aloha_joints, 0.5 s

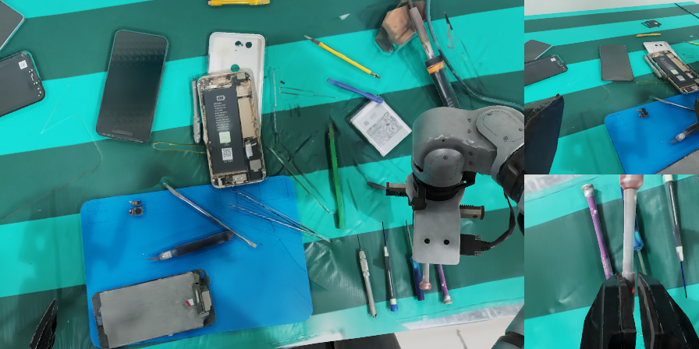R joints -73 -60 89 19 8 -54 83, 178 -192 59, -49 -5 -87, 20 97 -16, 8. L joints 16 19 74 -40 -23 47 -80, 167 273 180, 88 -40 -24, -40 -92 7, 80. Camera 148 17 859, 16 -2 -99, -14 -99 0
[0.277, 0.334, 1.292, -0.695, -0.395, 0.827, -1.403, 1.00, -1.281, -1.044, 1.547, 0.333, 0.147, -0.950, 1.447, 0.10]

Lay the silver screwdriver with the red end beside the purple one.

[0.277, 0.334, 1.292, -0.695, -0.395, 0.827, -1.403, 1.00, -1.113, -1.074, 1.377, 0.556, -0.244, -1.440, 1.216, 0.00]
